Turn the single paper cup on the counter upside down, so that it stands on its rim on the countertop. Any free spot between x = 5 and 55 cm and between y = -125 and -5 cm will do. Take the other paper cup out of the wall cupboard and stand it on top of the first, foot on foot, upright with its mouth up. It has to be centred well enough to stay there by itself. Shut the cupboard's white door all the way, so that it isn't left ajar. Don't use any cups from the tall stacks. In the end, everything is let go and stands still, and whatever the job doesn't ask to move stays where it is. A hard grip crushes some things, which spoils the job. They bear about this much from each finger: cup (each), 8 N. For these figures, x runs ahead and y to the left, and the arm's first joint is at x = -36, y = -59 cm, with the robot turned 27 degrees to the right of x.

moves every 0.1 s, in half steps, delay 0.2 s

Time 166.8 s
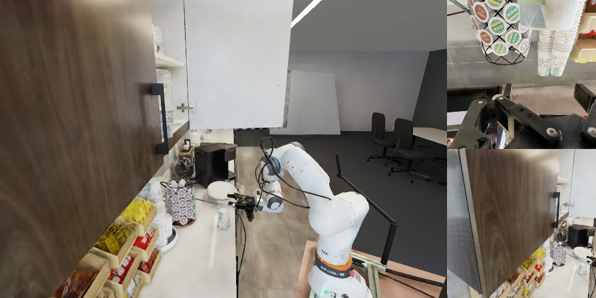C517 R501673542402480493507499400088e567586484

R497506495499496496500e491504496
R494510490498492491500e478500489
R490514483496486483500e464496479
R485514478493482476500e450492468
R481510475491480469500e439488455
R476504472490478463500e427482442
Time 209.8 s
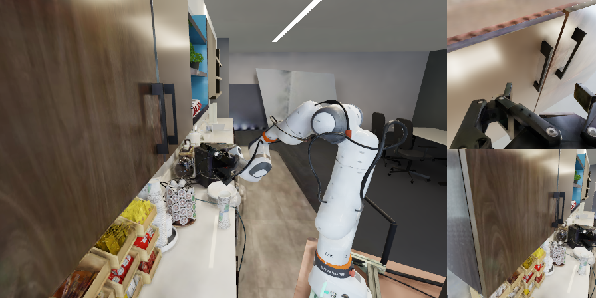C517 R476565465428444460548501412088e594532427

done
